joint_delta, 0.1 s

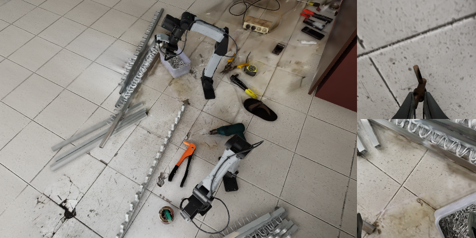R joints -13 77 99 -83 -7 -12, 278 -356 305, 49 1 -87, 1 -100 -1, 98. L joints 40 90 58 -58 0 6, 197 481 58, 0 1 -100, 57 -82 -1, 11. Camera 325 724 1282, -6 -53 -85, -99 11 0

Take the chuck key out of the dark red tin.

L502524479548506503494
